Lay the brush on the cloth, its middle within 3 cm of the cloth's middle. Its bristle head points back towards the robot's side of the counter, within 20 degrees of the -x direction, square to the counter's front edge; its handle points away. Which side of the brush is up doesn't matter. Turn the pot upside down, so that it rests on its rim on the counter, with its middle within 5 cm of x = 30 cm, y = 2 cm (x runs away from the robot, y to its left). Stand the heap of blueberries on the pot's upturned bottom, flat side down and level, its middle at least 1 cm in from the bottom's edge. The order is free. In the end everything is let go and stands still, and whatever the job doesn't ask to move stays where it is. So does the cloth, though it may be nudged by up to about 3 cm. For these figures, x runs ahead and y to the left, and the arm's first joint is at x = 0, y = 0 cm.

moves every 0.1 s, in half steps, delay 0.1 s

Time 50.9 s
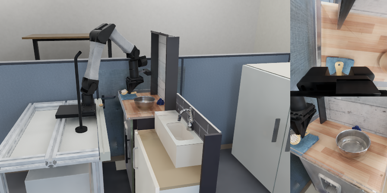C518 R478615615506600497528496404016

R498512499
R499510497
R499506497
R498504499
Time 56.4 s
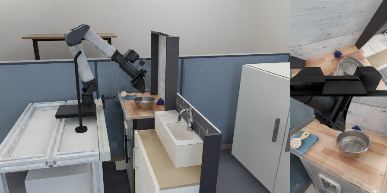C518 R502601582573566485481499402034

hold
hold
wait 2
R508514501
R515526499
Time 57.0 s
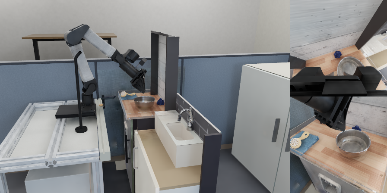C518 R503600582574566485481500402034

R518538497
R509550497497500508500
R505548497497498509500
R504540499499498508500
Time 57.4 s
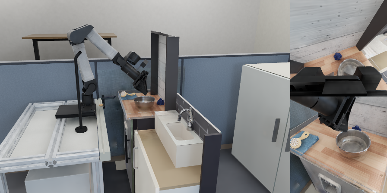C518 R506604581575564484479500402034

R502530501500496506500
R499530504500496506500
R499530504500496506500
R501534504500496506500
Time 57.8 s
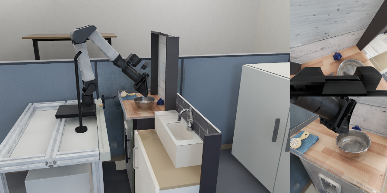C518 R507606581575564484479500402034

R499530504500496506500
R497528503499496508500
R497526503500496506500
R499522504500496506500
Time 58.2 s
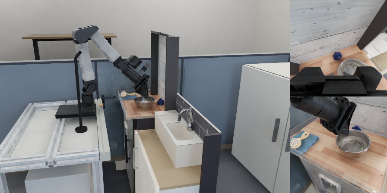C518 R507608581575564484479500402034

R496522505500496506500
R496520505502496507495
R496518505502496507495
R496518505502496507490
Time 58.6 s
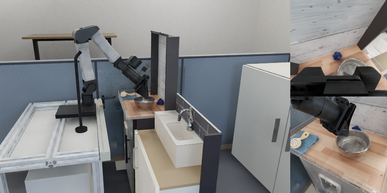C518 R507609581575564484479500402026

R496518505500496506490
R497514503501498504495
R499506502501498503494
R499502502500500500491
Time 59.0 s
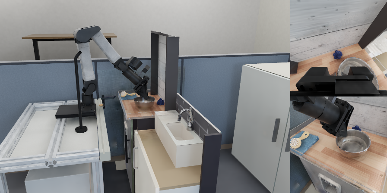C518 R506611581574566485480500402011

R500502500500500500495
R500502500500500500495
R500502500500500500495
R500502500499500502495
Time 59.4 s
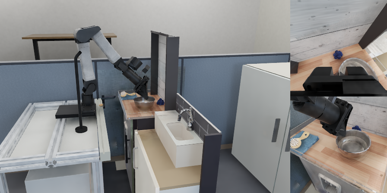C518 R507611581574566485481500402007

R498502499499500502505
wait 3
R499484502502500501500
R499468502504500501500
R500450506515500501500
R509434511526502498500
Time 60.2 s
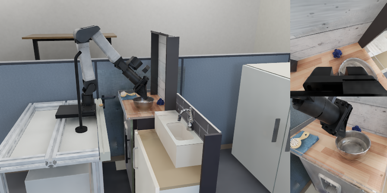C518 R504611580570570485481497402006

R518426523540502492500
R527420532552502490500
R525422538558502490500
R524424542562502491500
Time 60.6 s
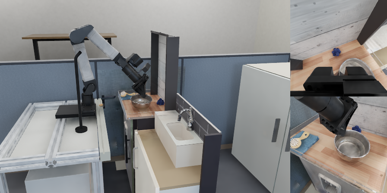C518 R503606579567574495477514404006

R519426544563500494500
R516428546565498494500
R515432545565498494500
R510434546565498496500
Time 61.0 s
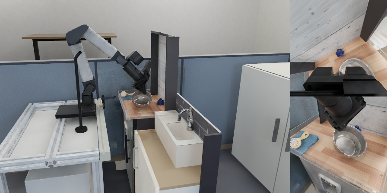C518 R504602581565575513473539412006

R510436546565498496500
R508436545565498496500
R505440542565498496500
R500450538563498500500
